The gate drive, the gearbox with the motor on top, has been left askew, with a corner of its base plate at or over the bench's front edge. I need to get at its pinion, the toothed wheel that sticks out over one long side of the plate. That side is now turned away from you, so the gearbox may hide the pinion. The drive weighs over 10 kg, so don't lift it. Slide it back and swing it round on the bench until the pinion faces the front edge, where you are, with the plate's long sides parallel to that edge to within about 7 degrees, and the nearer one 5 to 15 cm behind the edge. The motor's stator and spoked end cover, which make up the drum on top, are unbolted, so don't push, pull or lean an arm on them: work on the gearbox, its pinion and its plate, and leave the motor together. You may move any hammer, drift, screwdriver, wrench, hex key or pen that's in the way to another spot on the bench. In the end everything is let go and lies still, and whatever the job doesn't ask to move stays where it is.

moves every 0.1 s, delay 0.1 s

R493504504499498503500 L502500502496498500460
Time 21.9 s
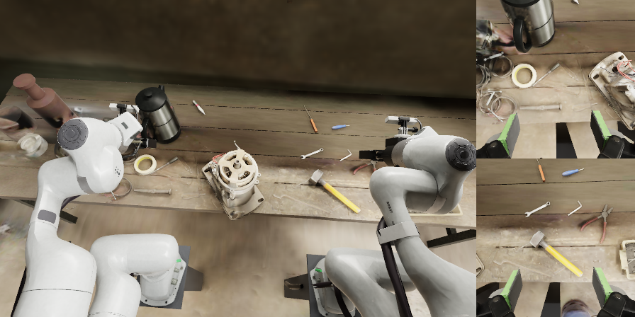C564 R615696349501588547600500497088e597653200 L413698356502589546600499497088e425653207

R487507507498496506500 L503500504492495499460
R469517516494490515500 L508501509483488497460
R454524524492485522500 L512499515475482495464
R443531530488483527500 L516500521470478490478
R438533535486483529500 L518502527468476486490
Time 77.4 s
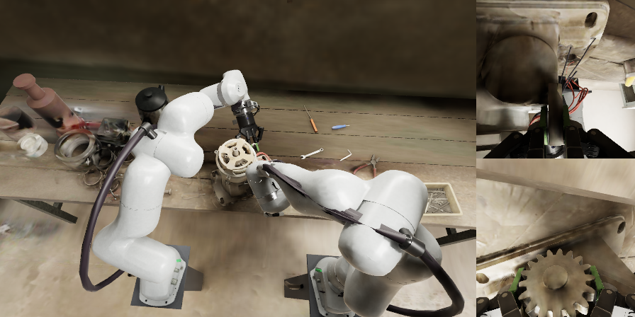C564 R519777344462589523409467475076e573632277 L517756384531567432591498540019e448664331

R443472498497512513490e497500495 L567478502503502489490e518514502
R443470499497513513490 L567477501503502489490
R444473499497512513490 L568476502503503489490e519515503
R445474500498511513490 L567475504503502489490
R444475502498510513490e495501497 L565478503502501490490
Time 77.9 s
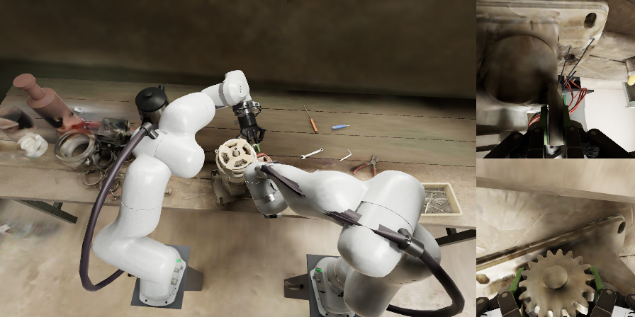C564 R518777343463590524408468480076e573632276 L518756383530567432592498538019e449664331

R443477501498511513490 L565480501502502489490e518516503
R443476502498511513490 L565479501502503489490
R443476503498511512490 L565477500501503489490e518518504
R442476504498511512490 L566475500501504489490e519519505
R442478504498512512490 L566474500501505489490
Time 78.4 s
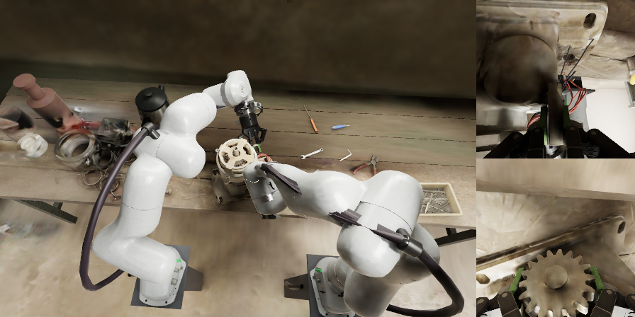C564 R518777342464590525407467483076e572633276 L519756383528567431593497536019e449665332

R442481504499512512490 L565475499501504489490
R442479505499512512490e486505498 L567473499501505488490e520521505
R442479505498512512490 L566474499501505489490
R443482505498510512490 L566472500501504489490e519521505
R443483505498510513490 L565473500501504489490e519520505
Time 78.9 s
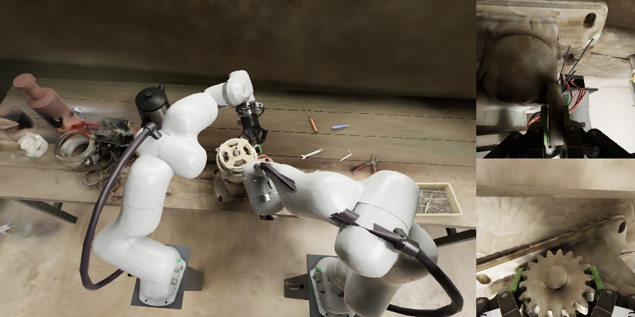C564 R517777341466590527406468488077e571633276 L520756382527567430594497533019e450666332

R443482506499509512490 L565473499501504488490
R442483506499508512490 L563476497501503488490
R441484506499509512490e484506498 L561479495501503488490
R440486505499510512490 L561482493501503489490
R440487506499510512490 L562481493501504489490e518516502
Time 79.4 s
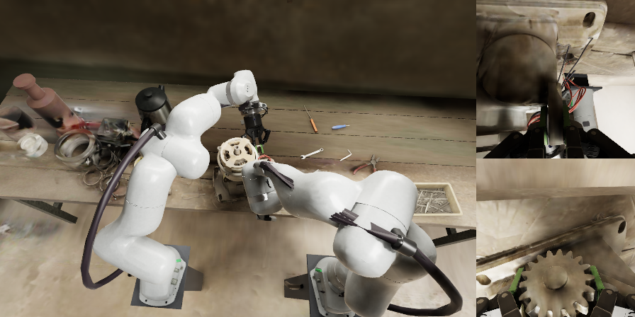C564 R517777341467590528406468493077e570633276 L522756382524566429596496529019e452669333

R439487506499511512490 L562481491501505489490e519518502
R439488507499511512490 L562480491501506489490
R439489507499510512490e477510498 L561482491500505489490
R439492507500511512490 L561484489500505489490
R439491508500511512490e475511497 L561482489500505488490e519518502
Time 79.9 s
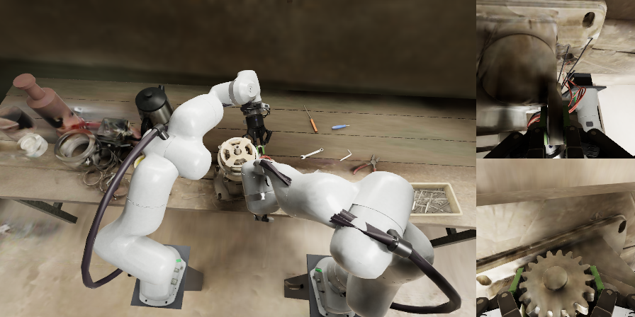C564 R517777341468590530405467497077e568634276 L523756381521567428597496525019e453671333

R438489509500512512490 L562481488500506488490
R438488510500512512490e475511497 L561482487500506489490
R437486511500513512490 L561480487500506489490
R437487513500511512490 L559481487500506489490e519518501
R438485514500511513490 L559479487500506489490
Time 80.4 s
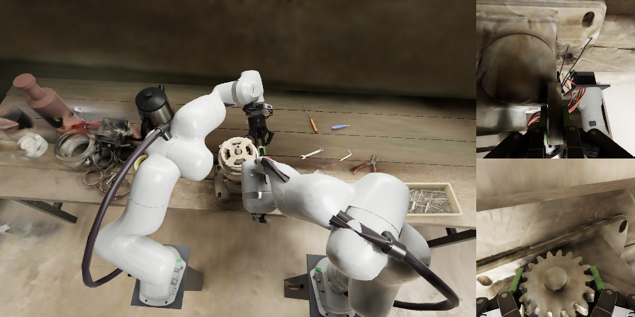C564 R516777340470590532405468503077e566634275 L524756380518567427598496520019e455672334

R438486515501510513490 L558483486499506489490
R438484517501510513490 L557485484499505489490
R439487517502510513490 L556488483499505490490
R439485518502510513490 L556488482500505490490
R438483520502511513490e477511492 L556487481500506490490e519512497
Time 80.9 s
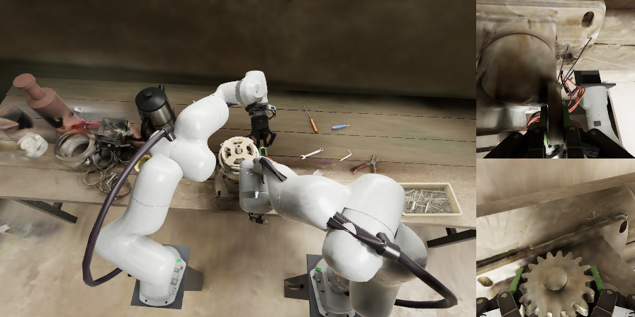C564 R515777340472590533406468509077e564635275 L526756379514567427599495515019e456674334

R438484520502512513490 L556485480500507491490
R438486521502512513490 L556486478499507491490e520513496
R439484523502512513490 L557485477499508491490e521514496
R439486523502512513490 L556487476499509491490
R440486524503511513490 L555487475498508491490e521515497
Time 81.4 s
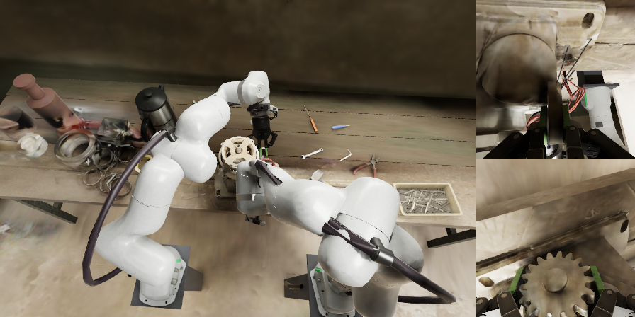C564 R514777340475591534406469514077e562636273 L526756379512568427599496512019e457675334

R440485524503510513490e476512493 L555487475498508491490
R440484524503510513490 L555486476498506490490e519513497
R441486524503509513490 L555487476497506490490
R442486525503508513490 L553488477497504490490
R500500500500500500490 L500500500500500500490
